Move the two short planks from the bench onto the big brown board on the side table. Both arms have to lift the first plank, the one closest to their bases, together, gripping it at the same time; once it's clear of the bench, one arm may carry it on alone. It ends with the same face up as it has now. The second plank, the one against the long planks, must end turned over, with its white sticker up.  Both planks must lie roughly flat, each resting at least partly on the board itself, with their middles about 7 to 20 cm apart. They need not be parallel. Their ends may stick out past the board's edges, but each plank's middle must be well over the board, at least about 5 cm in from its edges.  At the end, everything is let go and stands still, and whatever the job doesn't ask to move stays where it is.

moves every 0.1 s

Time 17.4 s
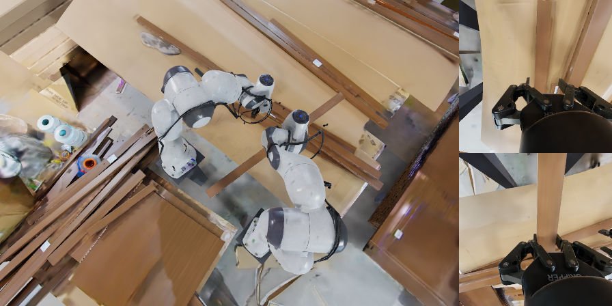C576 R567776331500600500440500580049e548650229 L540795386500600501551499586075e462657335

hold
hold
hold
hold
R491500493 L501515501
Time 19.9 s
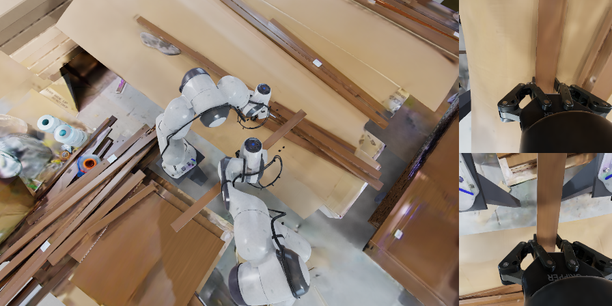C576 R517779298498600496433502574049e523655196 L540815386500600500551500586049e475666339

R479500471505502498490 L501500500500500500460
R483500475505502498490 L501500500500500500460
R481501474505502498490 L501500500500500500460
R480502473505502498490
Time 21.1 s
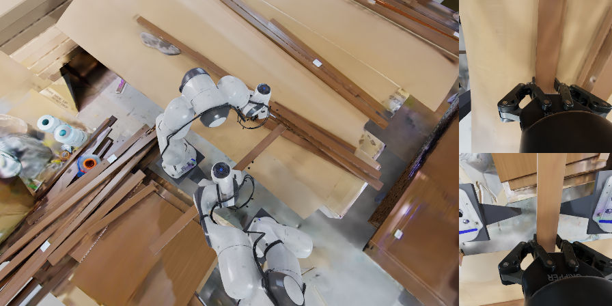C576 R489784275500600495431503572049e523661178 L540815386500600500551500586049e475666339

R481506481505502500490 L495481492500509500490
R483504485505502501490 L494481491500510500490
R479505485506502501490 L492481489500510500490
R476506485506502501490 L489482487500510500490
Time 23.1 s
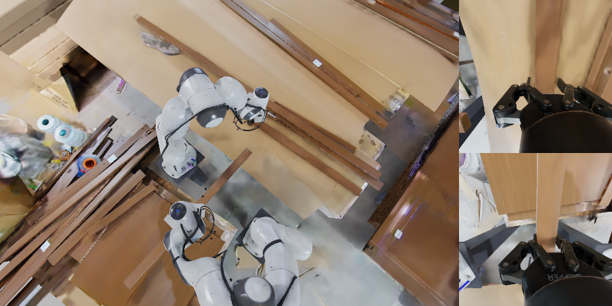C576 R446804235501600495425504566049e514670171 L538815380501600499563500578071e473664338

R474521499505502502490 L494486496
R473523500506502501490 L496478494
R476522504506502502490 L497475494
R474525503507502501490 L505470487
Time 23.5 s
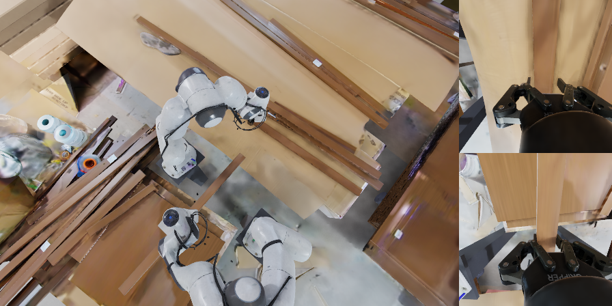C576 R438809228502600495424505565049e509674169 L539813381501600500565499576071e472663337

R472527502506502501490 L511467481
R475525504506502502490 L513470479
R473526503505502502490 L521473475500498502500
R472527502505502502490 L526476473500497502500
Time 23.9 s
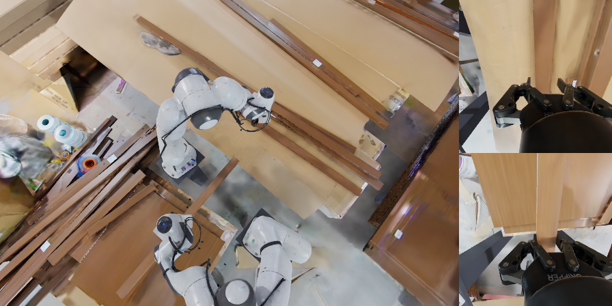C576 R430815222502600496423504564049e505681166 L545807375502600500565499576071e470661335

R474525503505502502490 L526480475500497502500
R472526501504502502490 L529482474501497502500
R471527501504502502490 L531485474501497502500
R473526502503502502490 L530488476501497503500
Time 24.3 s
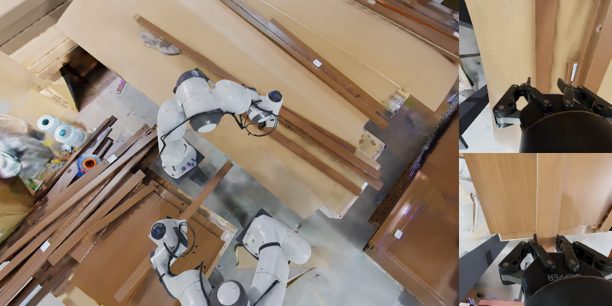C576 R422822216502600497422503563049e500688164 L554802367503600499564499577071e470661332

R472528501503503502490 L533492475501498503500
R471530501503503502490e482541489 L536496476502498503500
R473529502503503502490 L535499478502497503500
R473531502503502502490 L537502477502497504500
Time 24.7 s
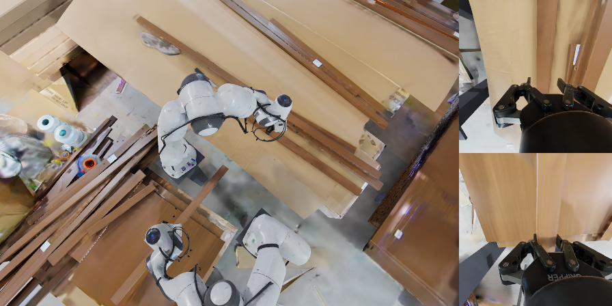C576 R415829211502600498422503563049e496696162 L564799359503600498563500578071e473663330

R472533502503502502490 L538503477502497504500
R474531503503502502490 L537503479503498504500
R475534504502503503490 L538503478503497503500
R476537506502503503490 L539503477503497503500
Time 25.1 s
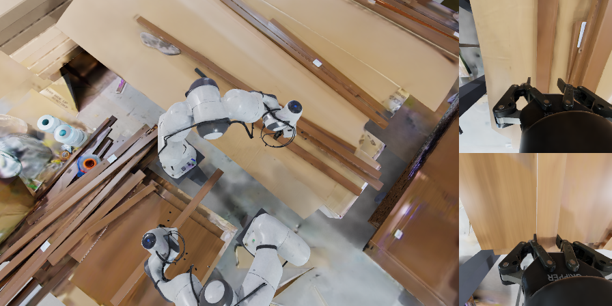C576 R408838205503600498422503562049e492705161 L575799351503600498562500578071e479667328

R478536508502503503490 L537503479503497503500
R481537511502503503490 L538504478503498503500
R484537513503503503490 L538504479503498503500
R487535515503503503490 L536505480503497503500
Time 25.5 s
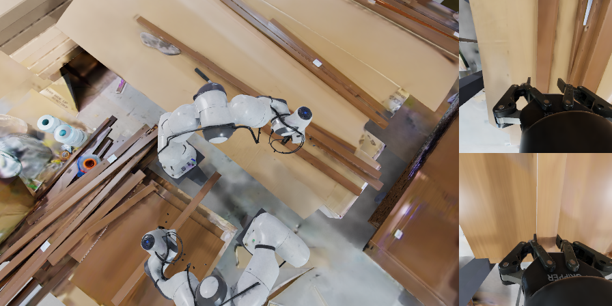C576 R405849202504600498421504562049e489713162 L586799343503600498562500579071e484672326

R489525517503503504490 L527504487503497503500
R490519519503503504490 L523504489503497503500
R491514519502503505490 L520504492503498503500
R492511519502503505490 L518503492503498503500
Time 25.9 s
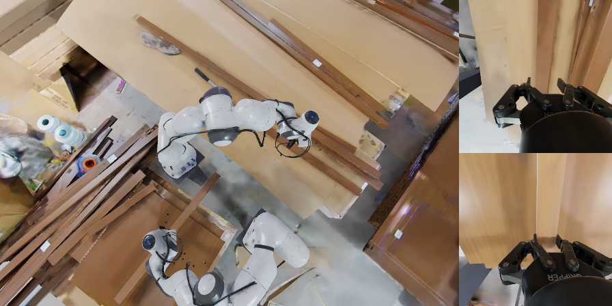C576 R404855202504600498421504561049e487719163 L593800339502600497561501579071e489676325

R493509519502503505490 L517502493504498503500
R494508520502503504490 L514502494504498503500
R495507520502503504490 L512502494504498503500
R495506520502503504490 L511502495503498502500
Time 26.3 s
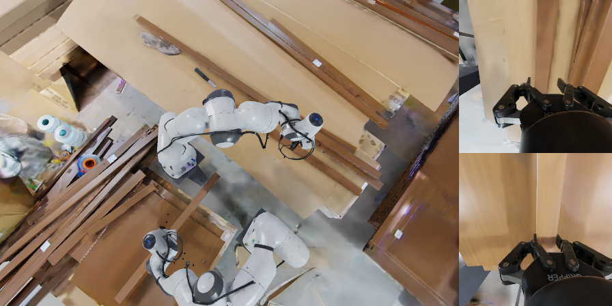C576 R403858202504600498421505561049e486721163 L596800337502600497561501579071e491678325

R495506520502503505490 L510502496503498502500
R495506520502503505490 L509502496503498502500
R495506520503503505490 L508502497504498503500
R495504520503503504490 L505501498504498503500
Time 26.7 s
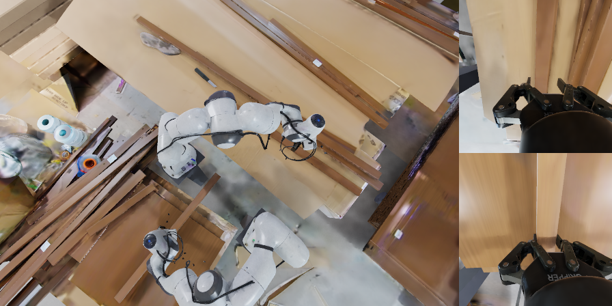C576 R403859202504600498422504562049e486722163 L599801335502600497561501579071e492680324

R495502520503503504490 L504501499504498503500
R495501520502503504490 L502501500504498503500
R495500520502503504490 L501501501504498502500
R495500521502503504490 L500501502504498502500
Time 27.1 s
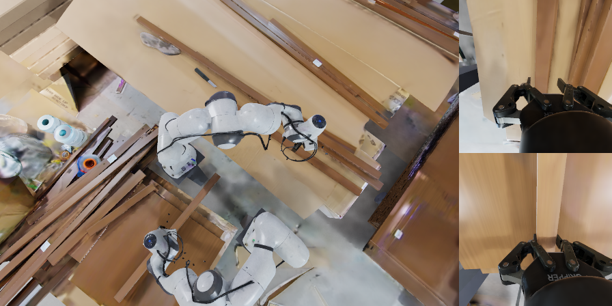C576 R403860203503600498422503563049e486723164 L599801335502600497561501580071e493681324

R497500519502502504490 L500501502504498502500
R499500515502501502490 L501501501503498502500
R501499508
R502498503 L501500502
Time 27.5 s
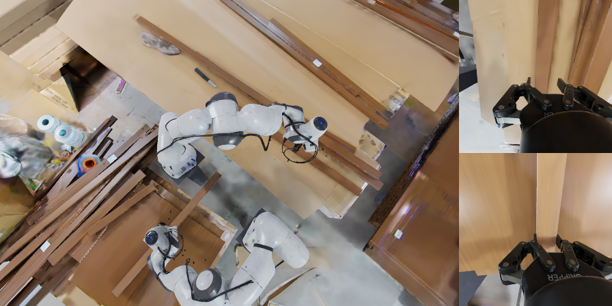C576 R402860207501600500424501564049e485724164 L599801334500600500559500580071e493681323

R502497499 L500500503
R502497497 L499500503
R502498498
R503498498
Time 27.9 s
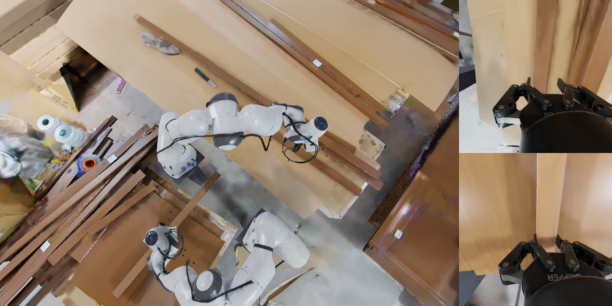C576 R401860207500600500423500564049e485724164 L600801335500600501559500581071e494682323

R503499500
R503499501
R502499501
hold
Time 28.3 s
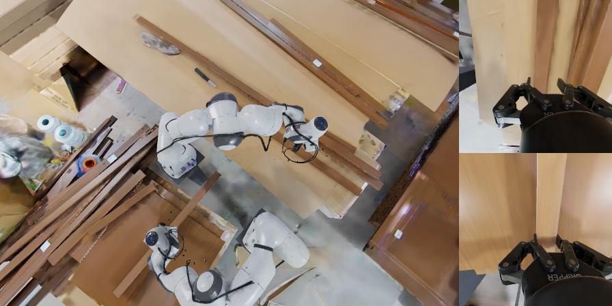C576 R402860207500600501423500564049e485724163 L600801335500600501559500581071e494682323

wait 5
R500499498
hold
hold
R500505498 L499514500
R500512498 L499529499
R500513498 L500533499
R500518499 L503536499
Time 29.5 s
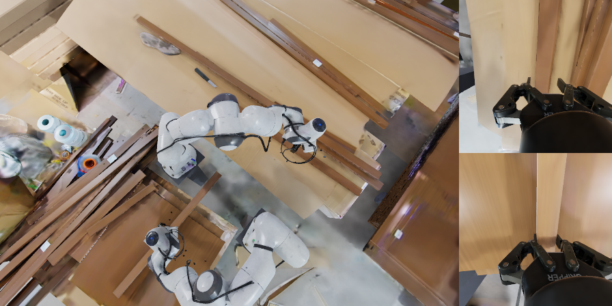C576 R403860206501600500423501564049e486724163 L598806335498600501559500581071e495683323

R499522501 L505534499
R497523504 L506526499
R495523505 L507519498
R493519505501499501535 L508511498
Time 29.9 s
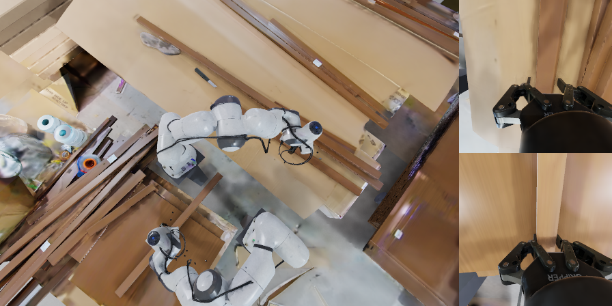C576 R404863206502600499423502564049e485725163 L597814336498600501559500581071e497687323

R491516505501499502535 L509506498
R491513504501499502535 L509503497
R492512503501499502527 L509503497
R495513503501499501514 L509503497
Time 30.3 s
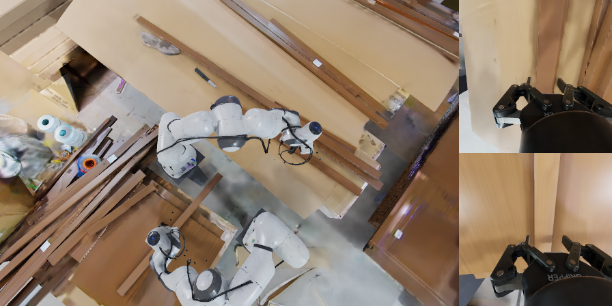C576 R403864206500600500423501564083e485726164 L597814336498600501559500581071e497687323

R497514504 L508503497
R498514504 L507503498
R499513503 L505503498
R499511502 L504503500
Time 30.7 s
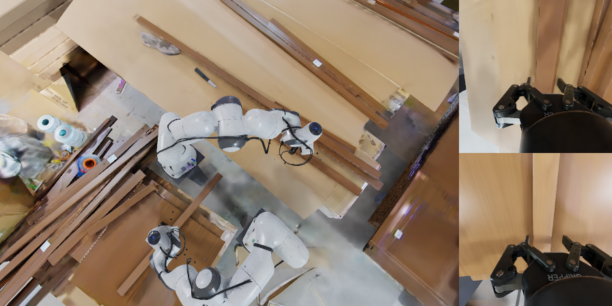C576 R402866207500600500423500564084e484728165 L599815335500600501559499580071e498688323

R499506501 L502502500
R499502499
R499498499
R499496498 L499498500
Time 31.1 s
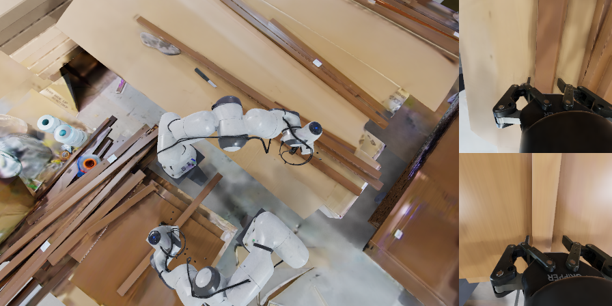C576 R402868207500600501422500563084e484730165 L600815335500600501559500581071e498689324

R500495499 L499498500
R503484501 L499498499500501500460
R506472502 L499499499500501500460
R514461506 L499499499500501500460
